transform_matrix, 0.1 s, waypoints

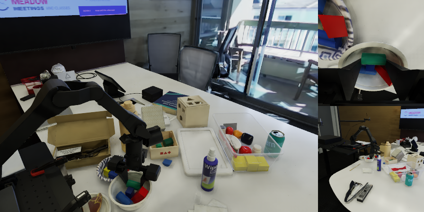R 392 -64 51, -12 -5 -99, 52 -86 -2, 53. Camera 126 -509 638, 59 66 -46, 74 -67 -1
matrix: 0.846 0.518 -0.124 0.392 0.516 -0.855 -0.050 -0.064 -0.132 -0.022 -0.991 0.051; gripper: 0.053

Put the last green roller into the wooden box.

matrix: 0.848 0.514 -0.130 0.392 0.512 -0.858 -0.051 -0.064 -0.138 -0.023 -0.990 0.076; gripper: 0.047
